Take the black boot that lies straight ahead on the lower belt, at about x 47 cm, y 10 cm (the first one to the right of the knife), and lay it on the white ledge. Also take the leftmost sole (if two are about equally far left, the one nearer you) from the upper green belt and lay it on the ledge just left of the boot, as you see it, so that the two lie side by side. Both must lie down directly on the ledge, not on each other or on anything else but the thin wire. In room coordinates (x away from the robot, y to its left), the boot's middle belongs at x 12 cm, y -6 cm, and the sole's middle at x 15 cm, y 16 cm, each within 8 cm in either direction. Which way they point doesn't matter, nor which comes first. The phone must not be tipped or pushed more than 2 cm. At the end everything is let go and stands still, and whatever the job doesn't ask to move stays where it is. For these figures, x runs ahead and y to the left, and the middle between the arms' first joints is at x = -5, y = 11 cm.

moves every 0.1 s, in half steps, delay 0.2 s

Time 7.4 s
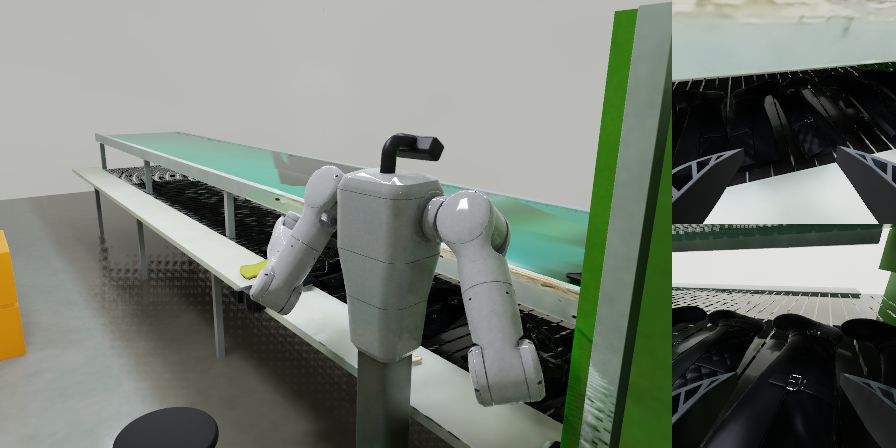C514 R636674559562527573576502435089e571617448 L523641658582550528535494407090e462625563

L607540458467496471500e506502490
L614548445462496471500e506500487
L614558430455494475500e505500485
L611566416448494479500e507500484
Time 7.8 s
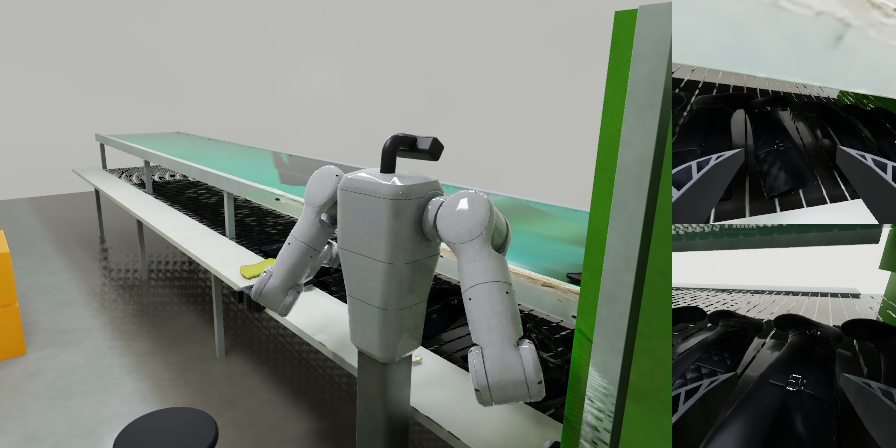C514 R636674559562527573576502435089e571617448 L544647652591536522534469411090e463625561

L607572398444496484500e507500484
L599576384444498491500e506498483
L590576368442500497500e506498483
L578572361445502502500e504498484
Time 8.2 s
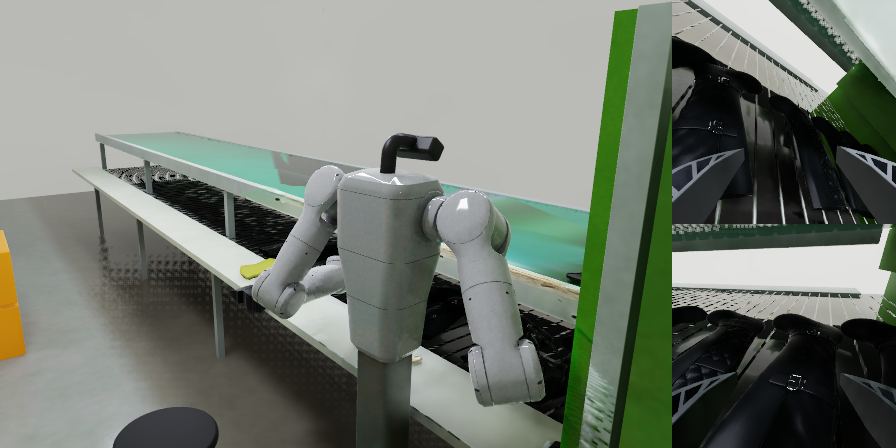C514 R636674559562527573576502435089e571617448 L567660635594530515532435431090e464626558

L563564359449506504500e504498484
L550552364455508506500e504498486
L538540383463506508500e503498489
L525528409474506506500e501498490
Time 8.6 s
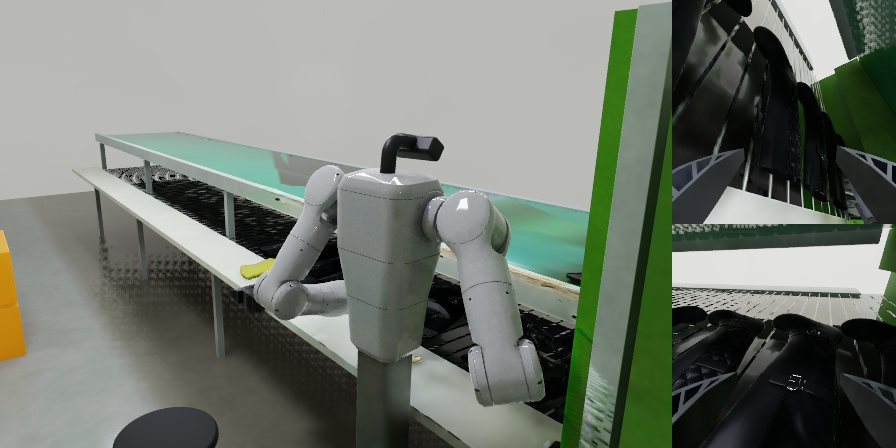C514 R636674559562527573576502435089e571617448 L582674607594534501532414460090e465625556

L511516445484504505500e501498495
L503508477492502502500e501498497
L500502493
hold
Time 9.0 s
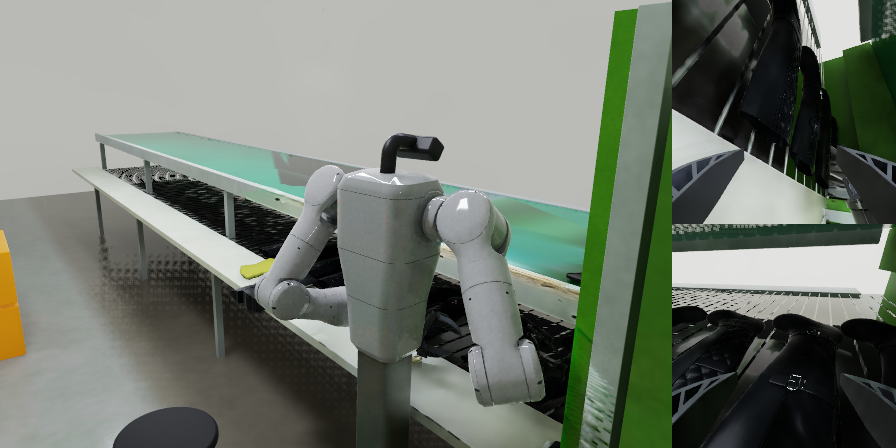C514 R636674559562527573576502435089e571617448 L587679592592538492534410474090e465625554

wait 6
L504494500e499500503
L519482500499498494500e497504515
L534466503496496486500e495508531
L542458501494496482500e493510548
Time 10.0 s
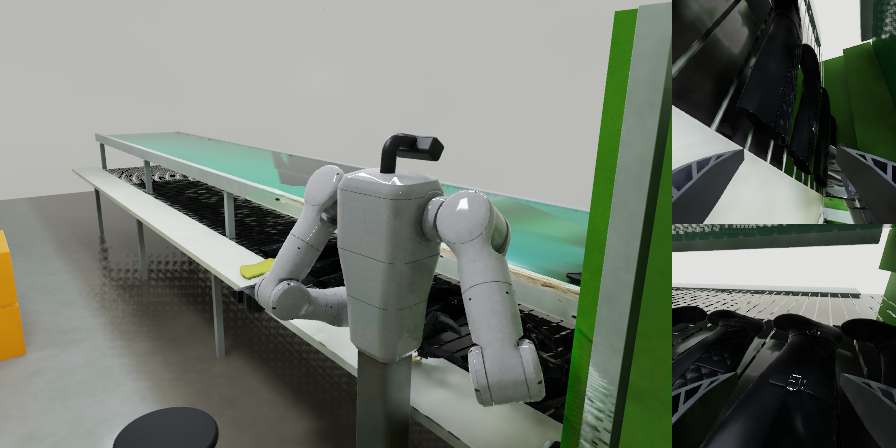C514 R636674559562527573576502435089e571617448 L588678591593536492533409475090e465625555

L547456500490496483500e493510560
L546460499485494486500e494510569
L538472501482492490500e494506576
L528488500478492494500e494502580
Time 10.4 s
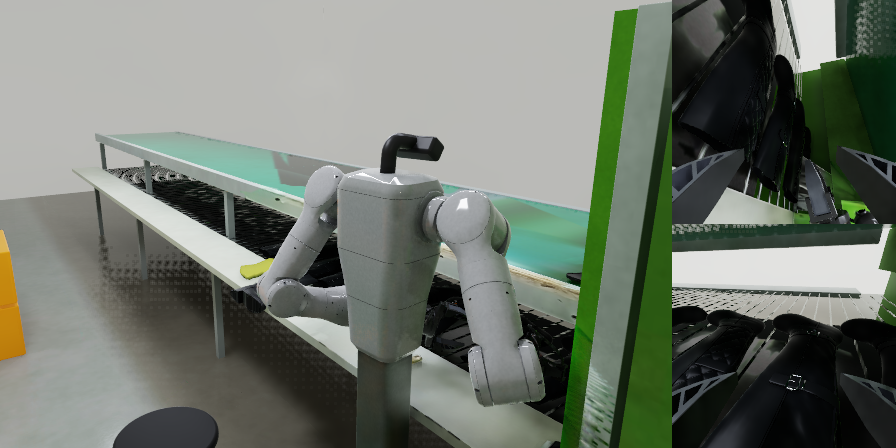C514 R636674559562527573576502435089e571617448 L597668592597523495522404484090e464627564

L515510503478492502500e496498579
L504528507477492509500e496494576
L494542510479490515500e496490572
L486550511482490517500e496488565
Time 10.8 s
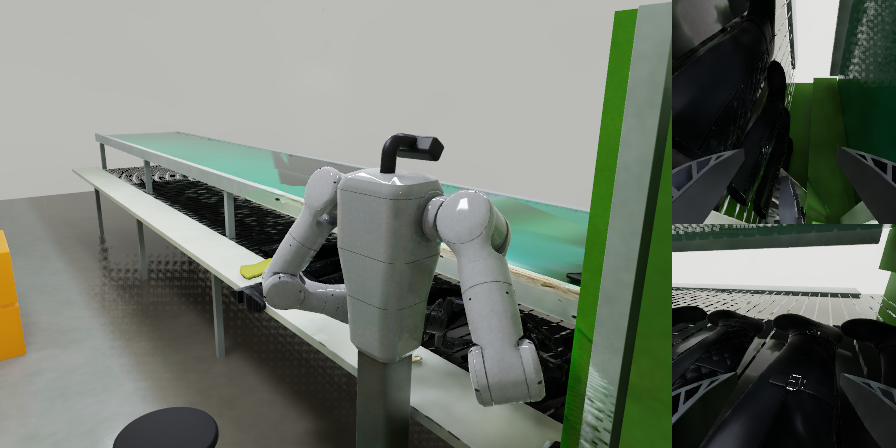C514 R636674559562527573576502435089e571617448 L602667593598519499520402504090e463627579

L480550509487492517500e496486553
L480542509491494517500e498488540
L487526505495498512500e498492524
L495510503e500496512
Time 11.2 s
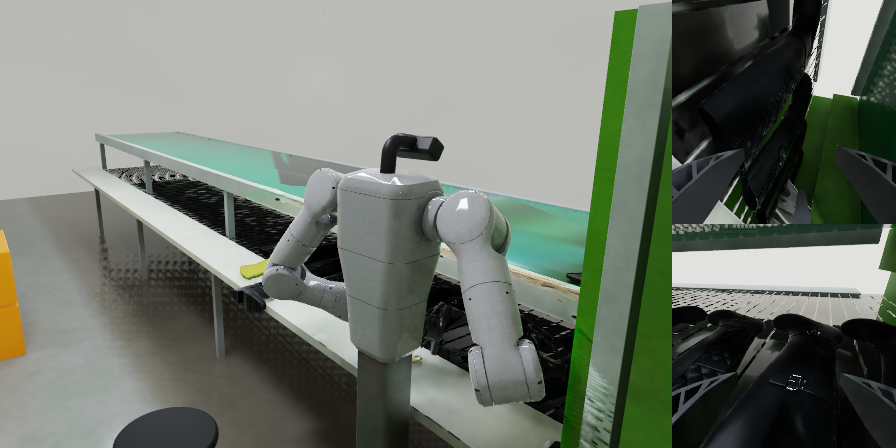C514 R636674559562527573576502435089e571617448 L599676596595531504530406519090e463625590

hold
hold
hold
hold
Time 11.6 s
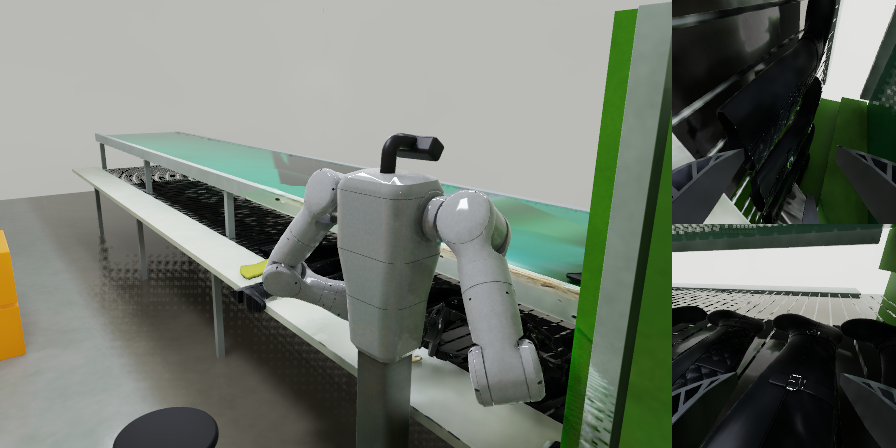C514 R636674559562527573576502435089e571617448 L598678596594534504533408521090e463625593

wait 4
L504506500503496512500
L509514499505490525500
L518504494506490526500
L519504493505490527500
L521502497505490525500
L520504495505490525500
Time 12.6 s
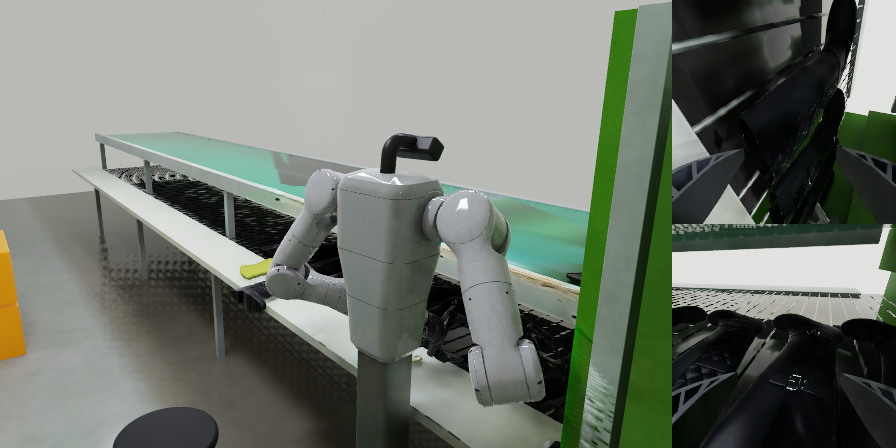C514 R636674559562527573576502435089e571617448 L599683597585552512549415519090e466627592

L520506495505492520500
L520504495504496514500
L512506497502498508500
L509506499500498504500
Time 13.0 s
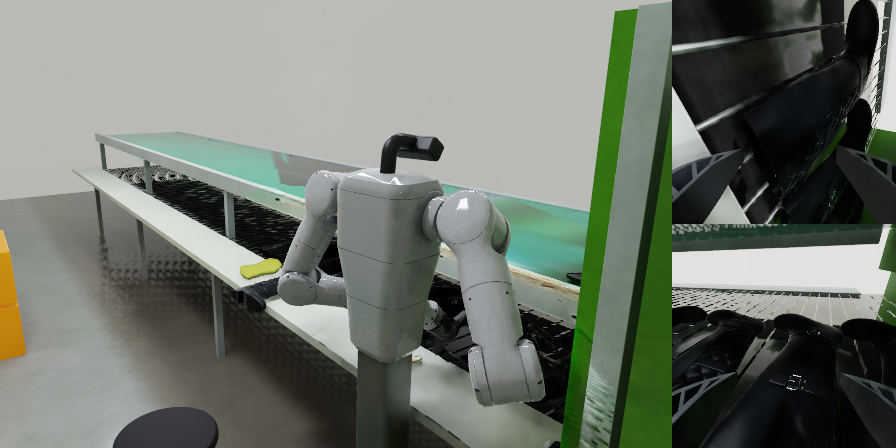C514 R636674559562527573576502435089e571617448 L601685596573566520563425520090e474630591

L504512500
L505510501502498503500
L504508500
L505506497
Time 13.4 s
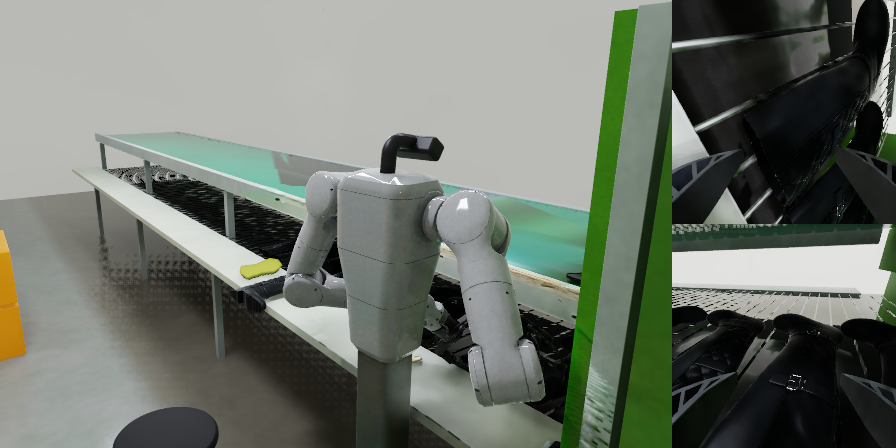C514 R636674559562527573576502435089e571617448 L602687597570569521566427520090e478632591

L503508498
L504508500
L503508498
L503506498
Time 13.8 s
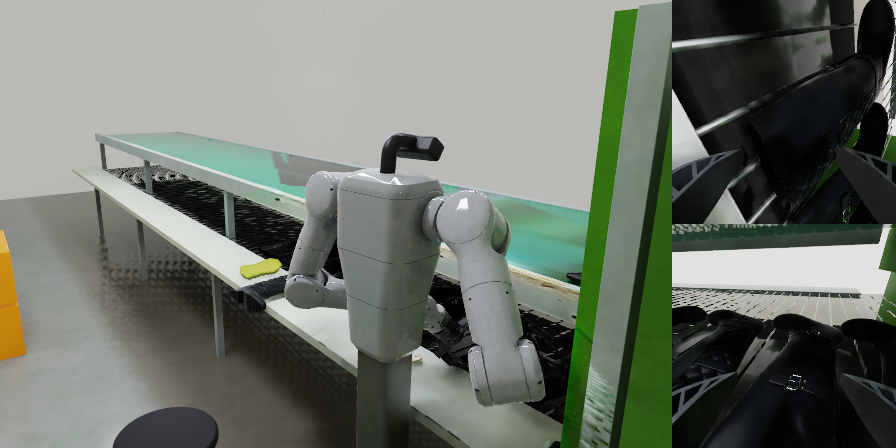C514 R636674559562527573576502435089e571617448 L602689597569569522566428520090e479632590

L503506498
L503504498
L501508497
L499510498
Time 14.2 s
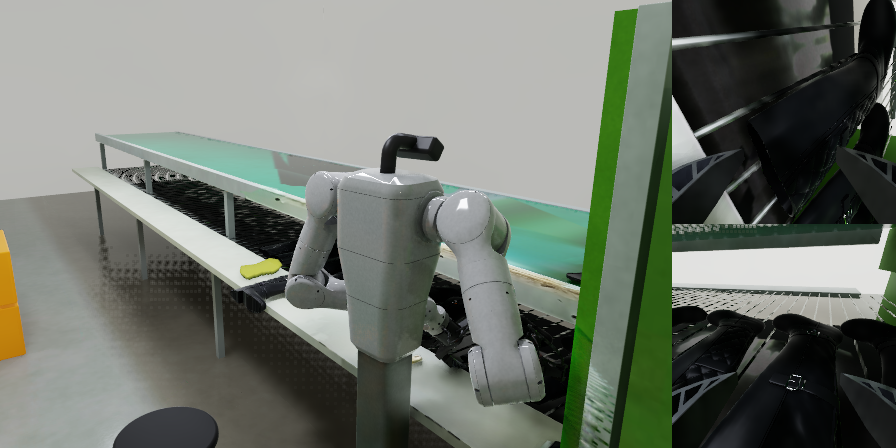C514 R636674559562527573576502435089e571617448 L603690597569569522566427520090e479632590

L499514498
L496516498
L495520499
L500500500500500500500
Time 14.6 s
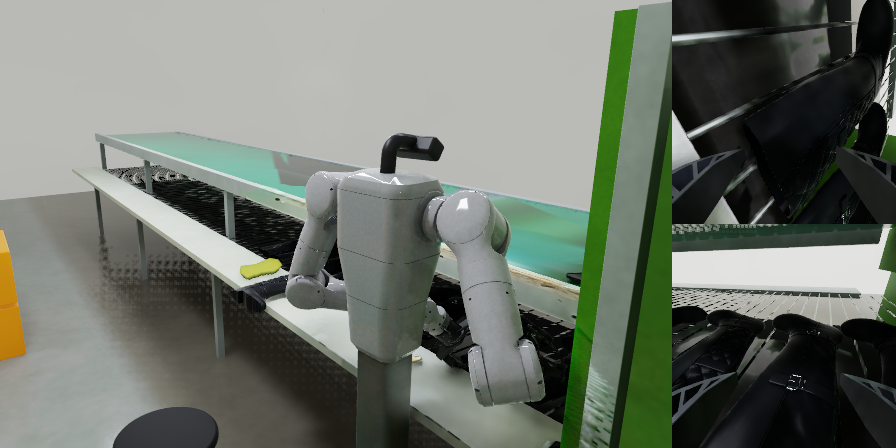C514 R636674559562527573576502435089e571617448 L604690597570568522565426520089e479632590

L500500500
hold
hold
hold
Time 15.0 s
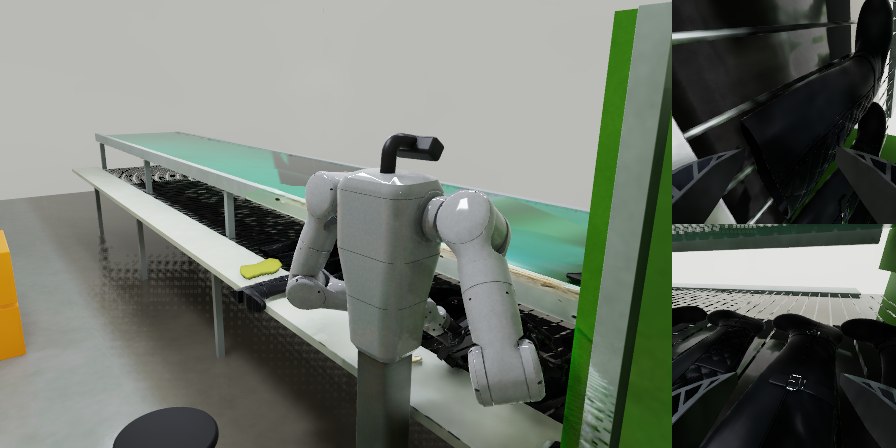C514 R636674559562527573576502435089e571617447 L604690597570567522564426520089e480633590

R493494492502502499500 L505502504501500497500
R488486484502504496500 L510500508502500492500
R484482481504504495500 L511498510502500492500
R491488489 L505500504
R491490489501502497500 L506500506501500495500
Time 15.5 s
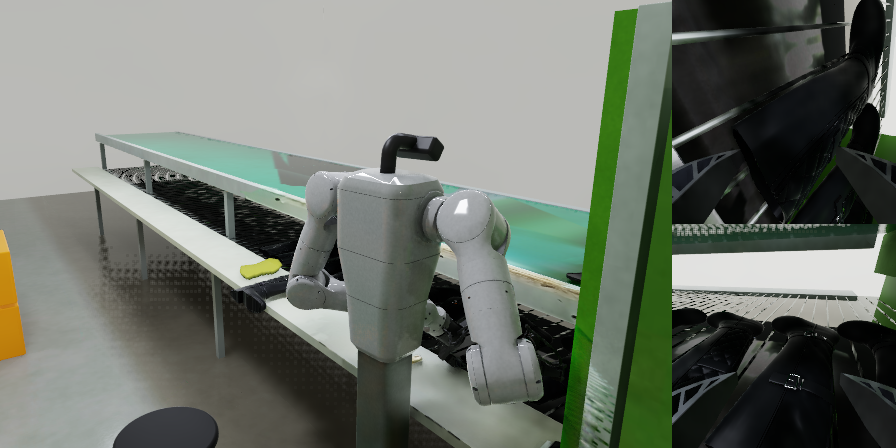C514 R634673557564525573575501434089e570616446 L606690598573565523562424519089e480633590

R489484486502504496500 L510498508502500492500
R484484481504504495500 L510498508502500492500
R491490489 L506500506
R489486486502504496500 L503486505503498489494
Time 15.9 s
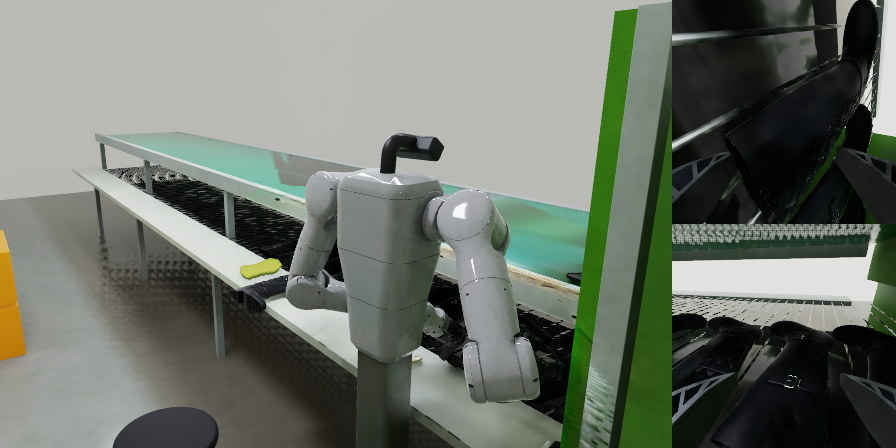C514 R632670555566522572574501432089e567614444 L607689600576561524558421518089e479633590

R484474477506508494500 L504472507505496481494
R482472473506508494500 L500458507507496477487
R486470476506508494500 L497450506507496477489
R491466477506510494500 L496448505507496477485
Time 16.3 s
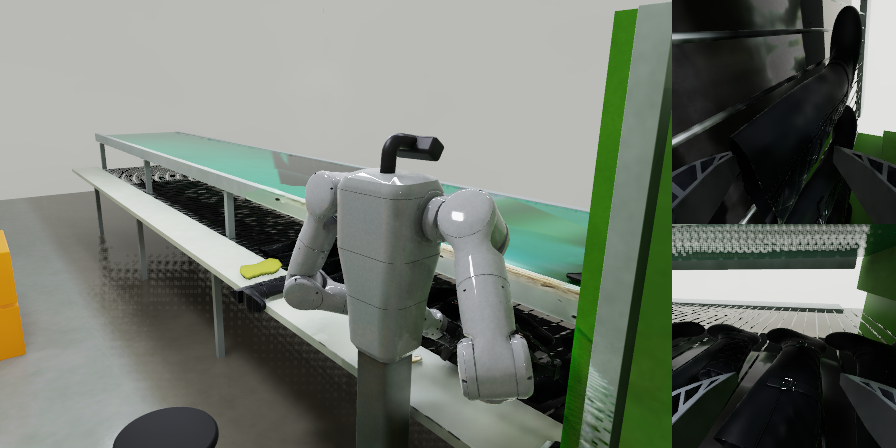C514 R629666551569518570571500429089e564611442 L608686600581553526551415516083e477632588

R491464477505510492500 L496448505509494476489
R496462477505510492500 L500458507507494480488
R498462478506510494500 L503468505505496485493
R500464484506510494500 L510480508504496491500
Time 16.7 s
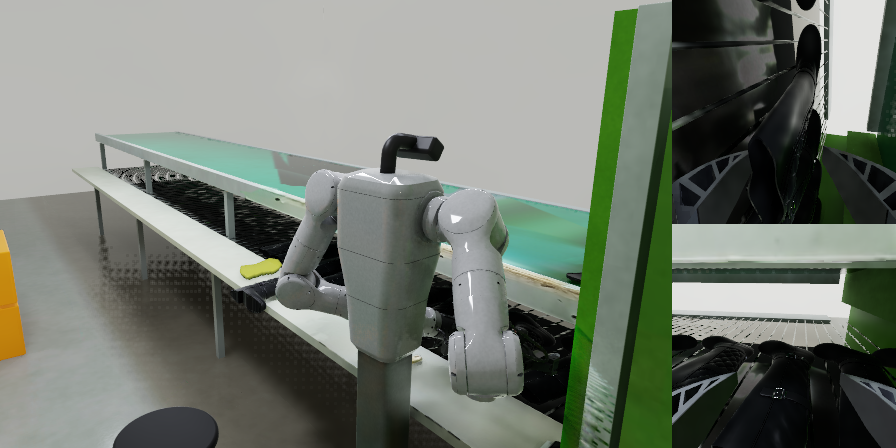C514 R627659546575512565566499425089e559608440 L607677601587538531536408513064e473631586

R499470487504508495500 L512492509501496495500
R499472487504508495500 L516494511501496495500
R501484490502506496500 L512492509
R500484493503504498500 L512492509501496497500
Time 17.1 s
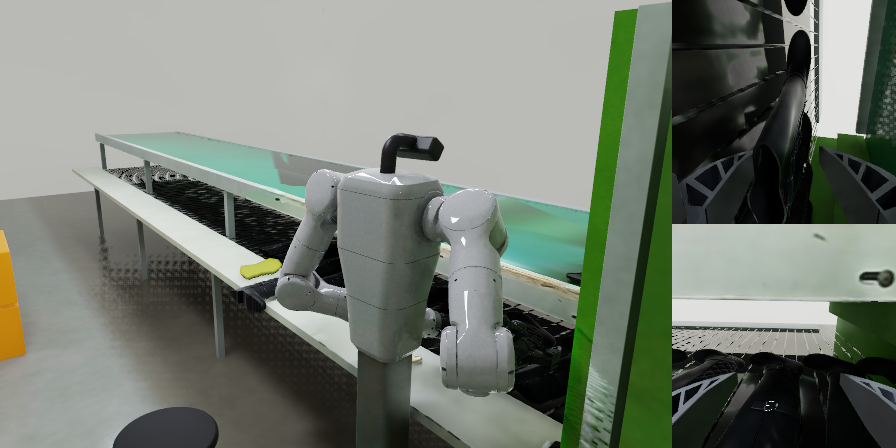C514 R627652542579506561561499421089e556606439 L608675602588534534531406512060e473631585

R501478490502506496500 L513494511
R500478488502506496500 L518494510501496497500
R500482488502506496500 L515494510
R499482491502504496500 L514492508
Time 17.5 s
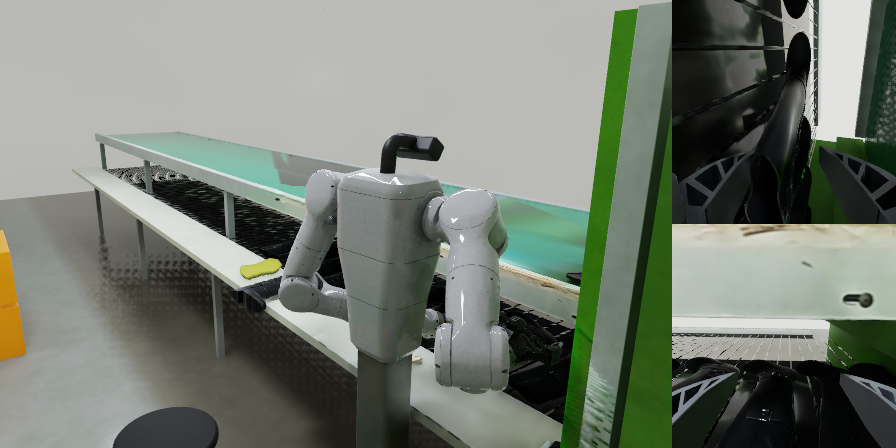C514 R627649540582503558558499418089e553604439 L610676604587533536531406513060e475632584

R500484493503504498500 L512494509501498497500
R500484493 L511494507
R500486493501504497500 L511492507501496497500
R500486493501504497500 L511492507
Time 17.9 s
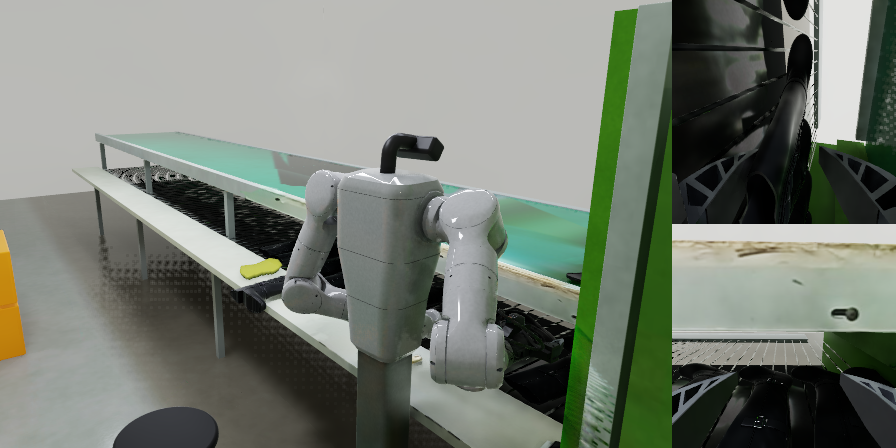C514 R627645539583501555555500417089e552603439 L611676605587533537531406513060e477633584

R500488493502504499500 L510492506
R501490495 L508492505
R501492497501502497500 L510492506
R500492496502502496500 L510492506
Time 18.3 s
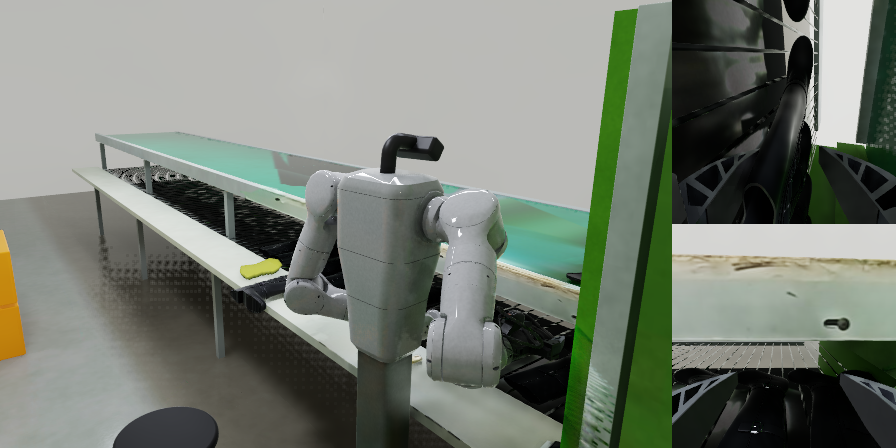C514 R627643537585500553553499415089e550602438 L612677605586533538530406513060e479633583

R500492496 L509492504
R500494496500504500500 L508492505501498497500
R501492495 L508492505
R500494496502502499500 L509492507
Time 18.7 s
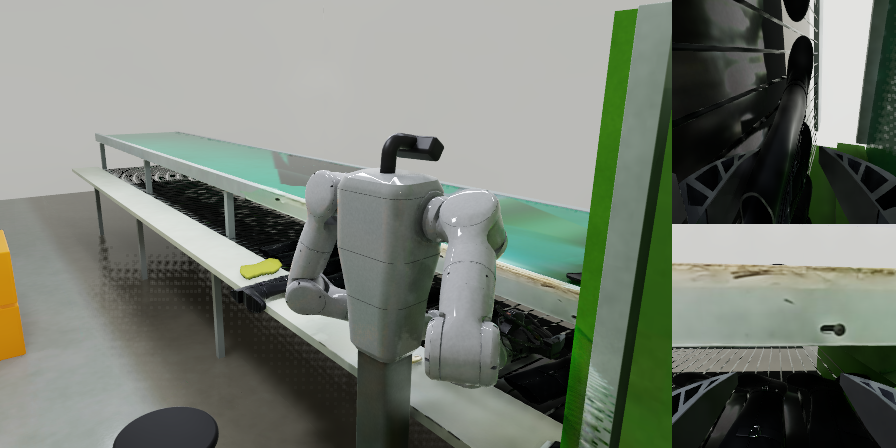C514 R627642537585498552552499415089e550602438 L613677606586533539530406513060e479634583

R500494496 L509492507
R500492496501502497500 L509490504501498497500
R500490496 L509490504
R500492496502504499500 L509492504
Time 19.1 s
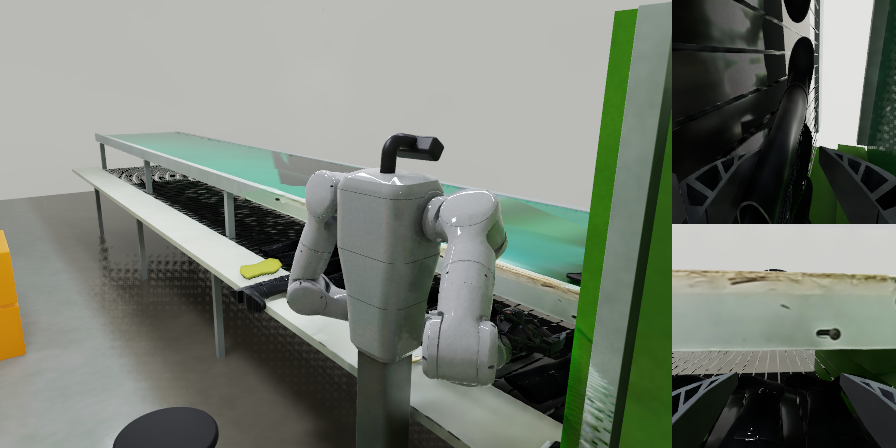C514 R627640536586497551551500414089e549602438 L614677607586533539530406514060e480634583

R501492495 L508494505
R501494497 L508492505501498497500
L506490503501498497460
L506490503501498497460
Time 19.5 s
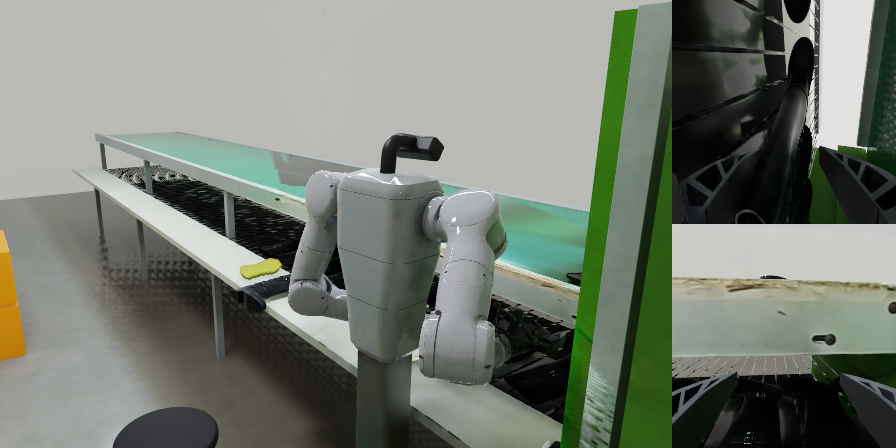C514 R627639535587496550550500413089e548601439 L614678607585533540530406514060e481634583

L505490501501500497460
L505490501501500497474
L503498501500500500478
L501498502500500500478
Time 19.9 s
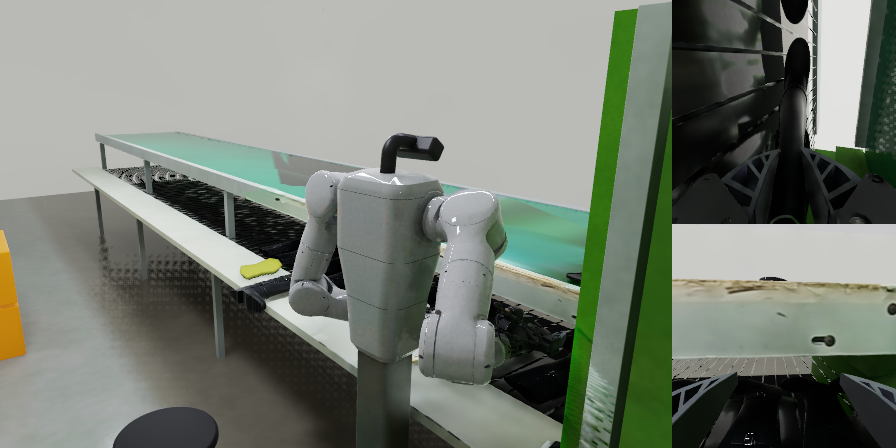C514 R627639535587496549550500413089e548601438 L615677607586532541529405514023e482634583

L500500500500500500478
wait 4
L487484498505502488490
L477468497511504475490
L470464497513506474490
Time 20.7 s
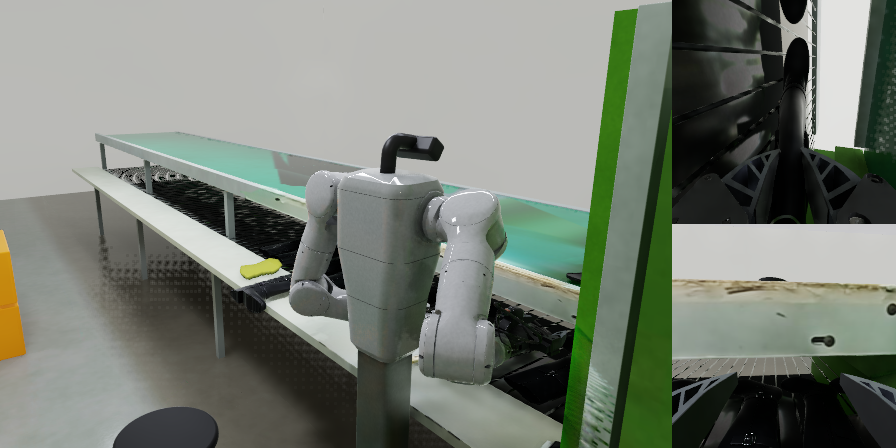C514 R627639535587496549549500413089e548601438 L615676607586530540527405513023e481634583

L470464497513508474490
L469460499512514477490
L468468500508518482490
L469476502506522487490
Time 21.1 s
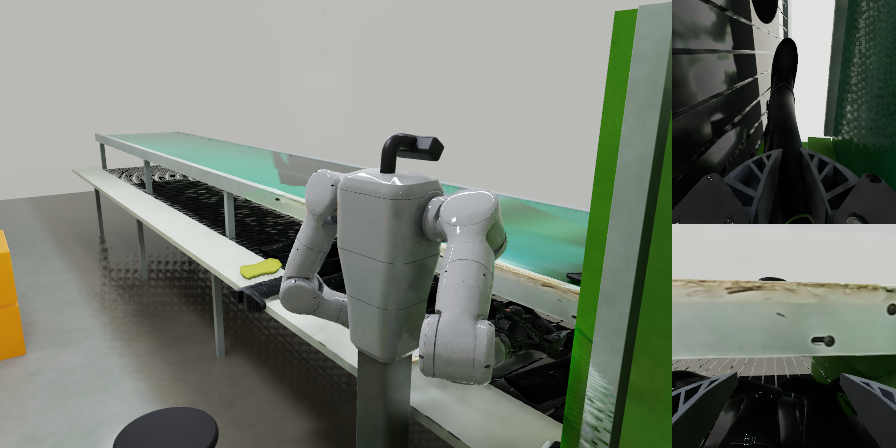C514 R627639535587496549549500413089e548601438 L609670606592512537511401505022e474632583

L474476504504524491490
L477480504503520494490
L480480505504518495490
L480480502504520495490
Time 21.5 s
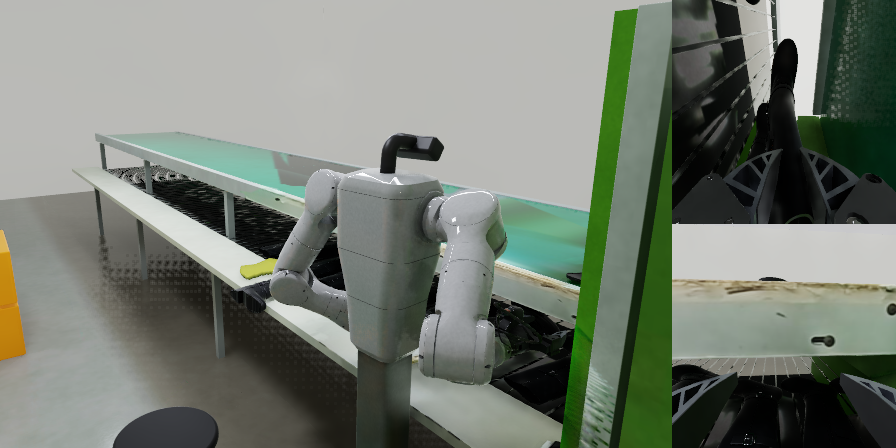C514 R627639535587496549549500413089e548601438 L603668606597506522506400503022e468628590

L481480504503520494490
L487478505501516495490
L488482507502514496490
L489482504502514496490
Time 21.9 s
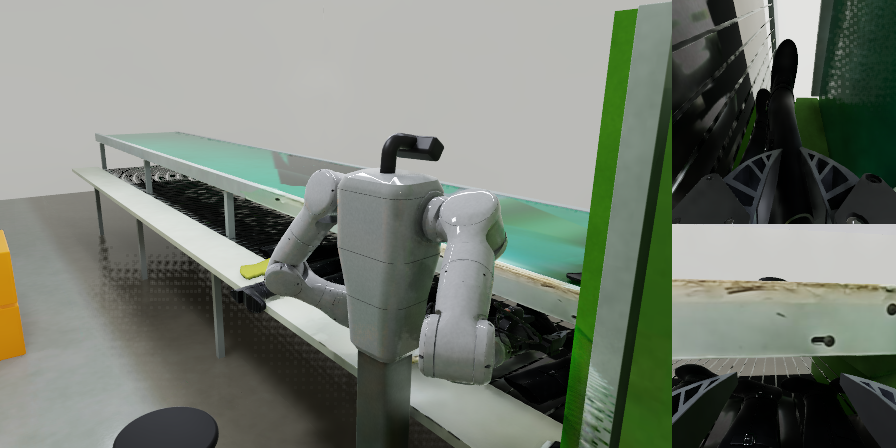C514 R627639535587496549549500413089e548601438 L599667605600505508505400501022e464624596

L491480505501512495490
L491484505501512495490
L493484504501510495490
L494484506501508495490
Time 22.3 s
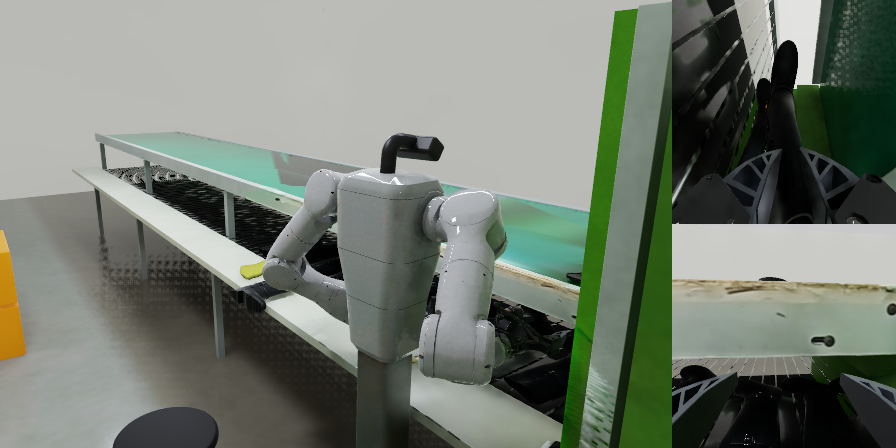C514 R627639535587496549549500413089e548601438 L596667605600506498506400501022e462621601

L496484505501508495490
L498484504500506496490
L497484502500506496490
L497484502501508495490
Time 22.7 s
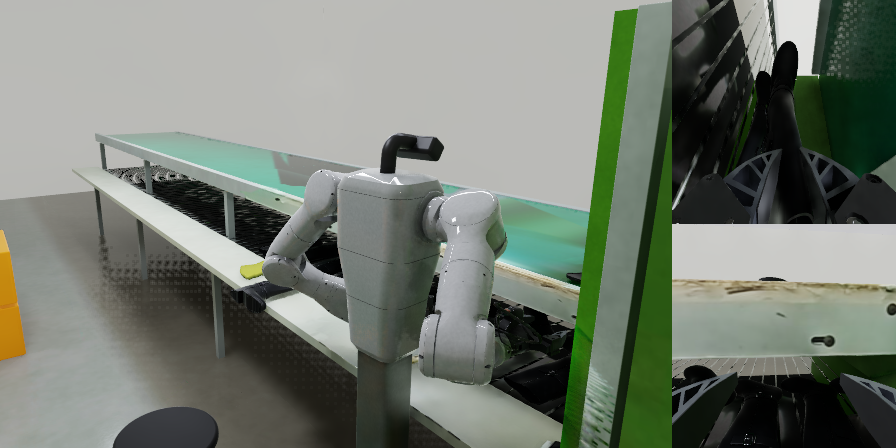C514 R627639535587496549549500413089e548601438 L594667606600505492505400500022e462620604

L495484503501508495490
L495484503500508496490
L496484500500508496490
L497486502500508496490
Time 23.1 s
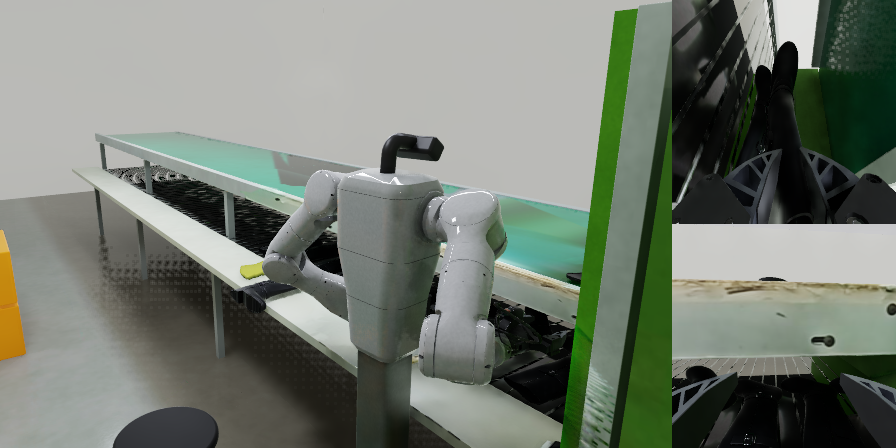C514 R627639535587496549549500413089e548601438 L592667606599505486505400500022e462618606

L497486502500508496490
L495486503500506496490
L497484502501506495490
L498484501500504496490
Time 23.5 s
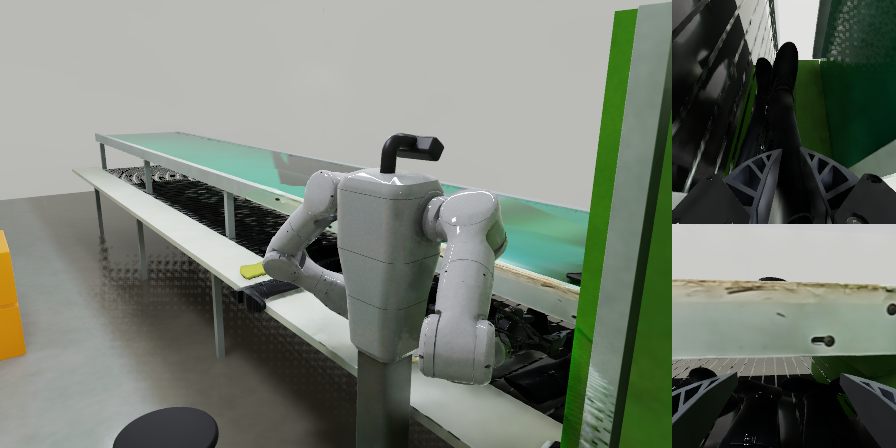C514 R627639535587496549549500413089e548601438 L591667606598505481505400500022e462617608

L501484502
L503484501
L504484500
L504484500
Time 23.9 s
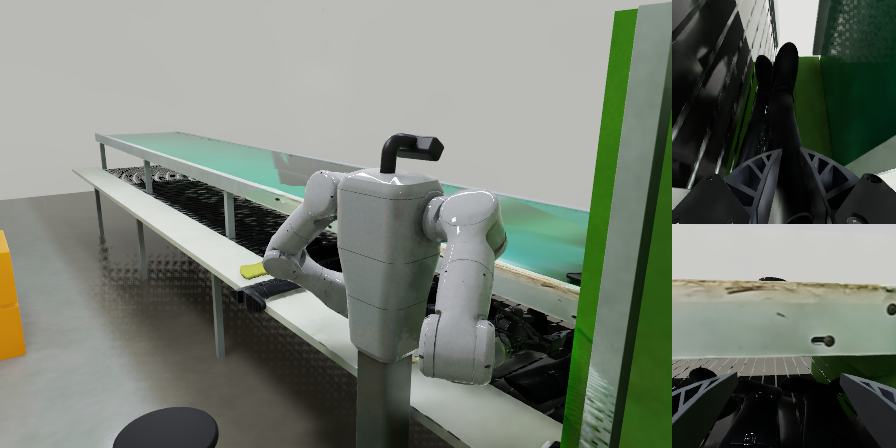C514 R627639535587496549549500413089e548601438 L590667606598505479505400499022e462616609

L503488501
L503492501
hold
hold
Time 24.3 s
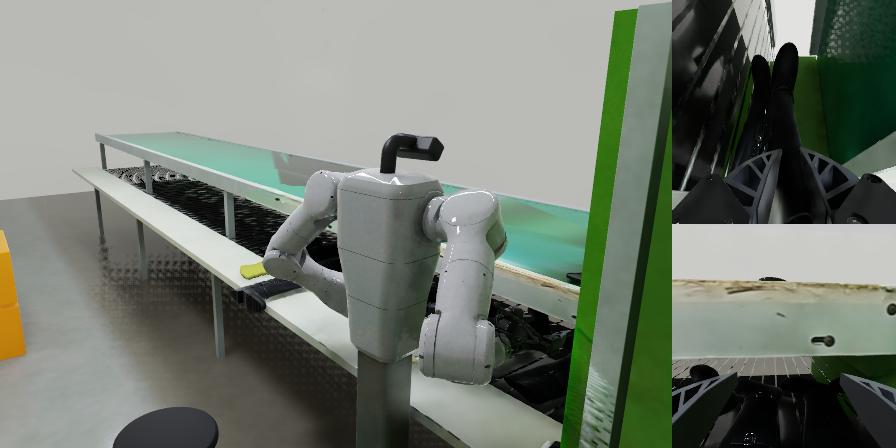C514 R627639535587496549549500413089e548601438 L590665606598504479504400500022e462616609

hold
hold
L502498483502508499490e505500504
L505494434502528496490e520504514
L503496380504554495490e538508524
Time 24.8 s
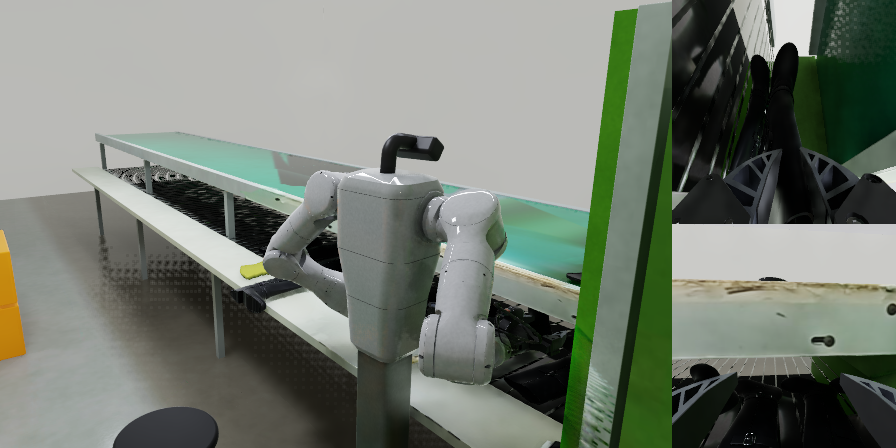C514 R627639535587496549549500413089e548601438 L591665605597503478503400499022e463617609

L487502348505572497490e553508534
L466508348507578500490e561504541
L443520369510578506490e562498542
L433530405512570512490e558494540
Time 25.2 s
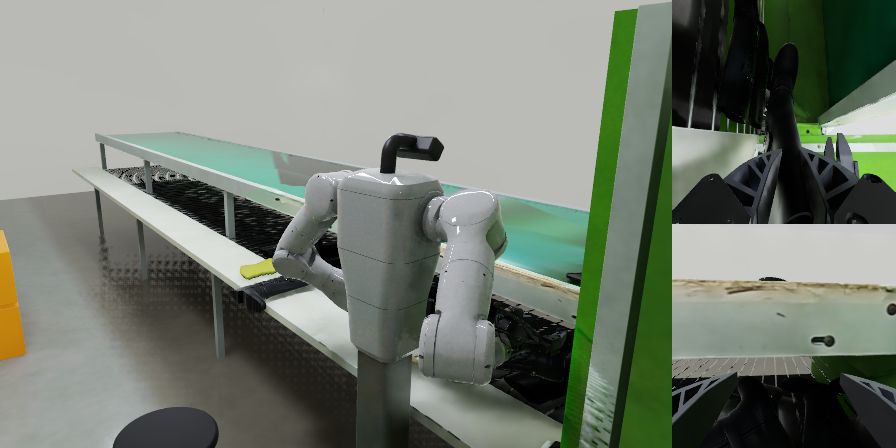C514 R627639535587496549549500413089e548601438 L587665579579503439501400496021e470617614

L438530442510554513490e547492533
L460520472508532509483e530494519
L483516491506512506489e514498508
L493518500505502504500
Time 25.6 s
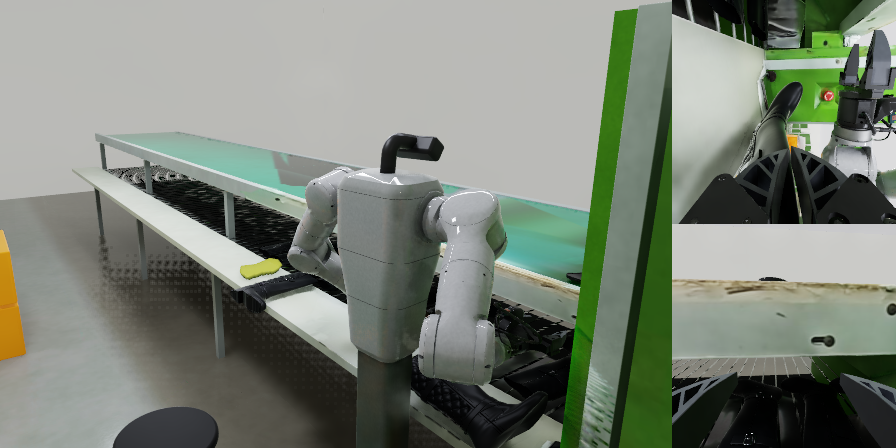C514 R627639535587496549549500413089e548601438 L575668560543511411504401490006e480616621

L495518499
L494518501
L494518501
L493518500
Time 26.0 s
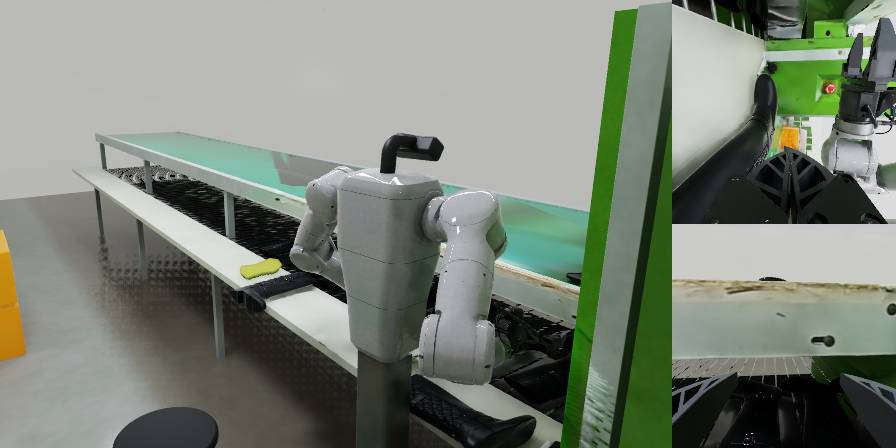C514 R627639535587496549549500413089e548601438 L574668560541512409504401489000e481616622

L496514500
L497510499
L497506499
hold
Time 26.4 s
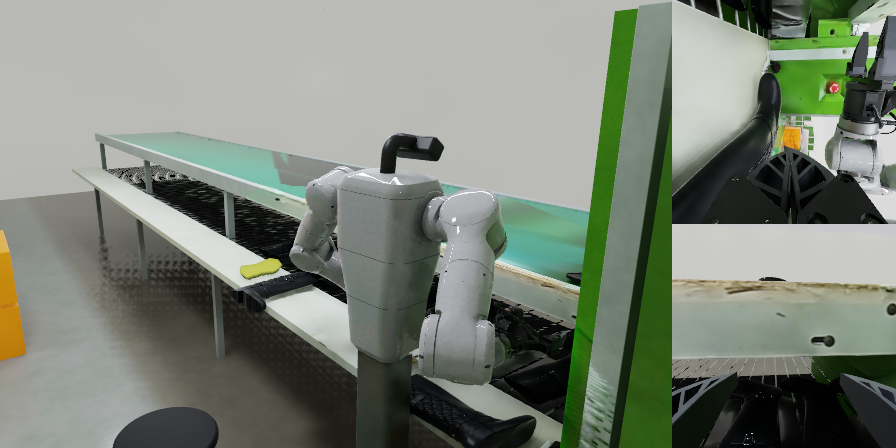C514 R627639535587496549549500413089e548601438 L573670560540513410505401488000e481616622

hold
hold
hold
hold
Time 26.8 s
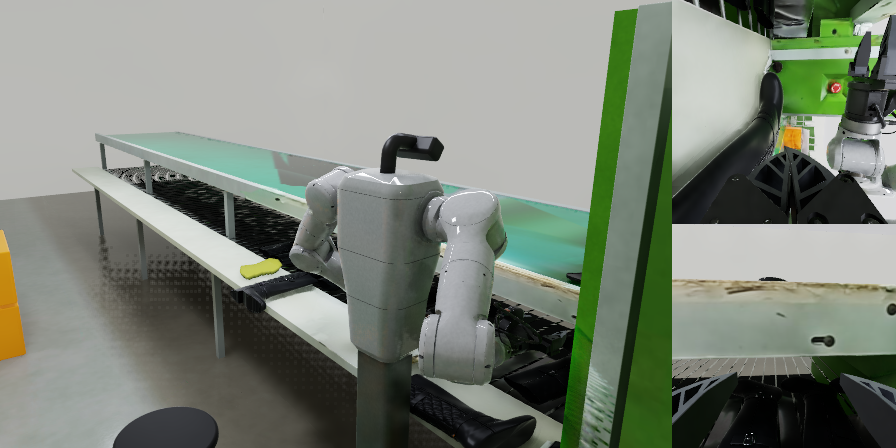C514 R627639535587496549549500413089e548601438 L573670560540514410506401488000e481616622

hold
hold
hold
hold
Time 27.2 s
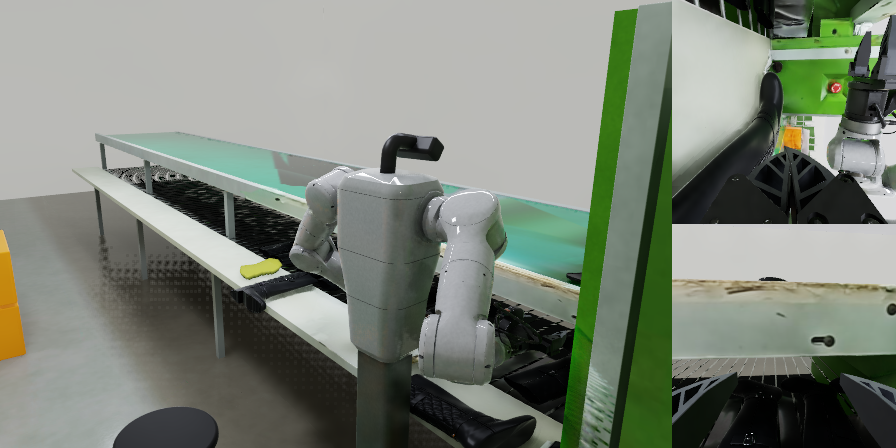C514 R627639535587496549549500413089e548601438 L573670560540514410506401488000e481616622

hold
hold
hold
hold
hold
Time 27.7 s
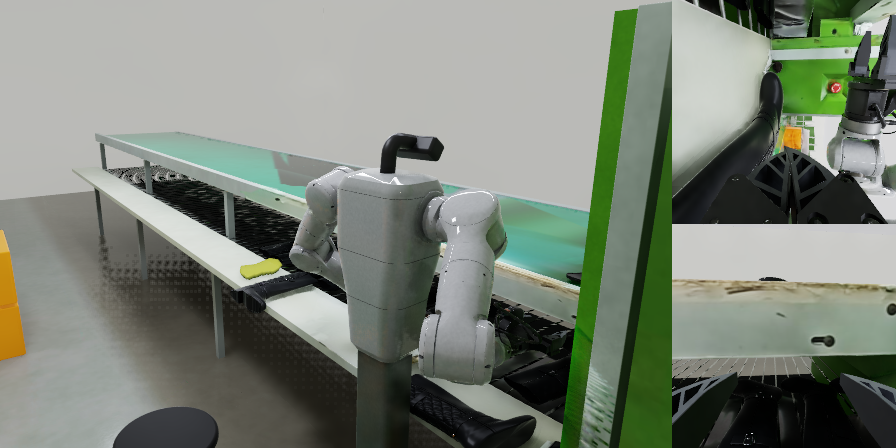C514 R627639535587496549549500413089e548601438 L573670560540514410506401488000e481616622

hold
hold
hold
hold
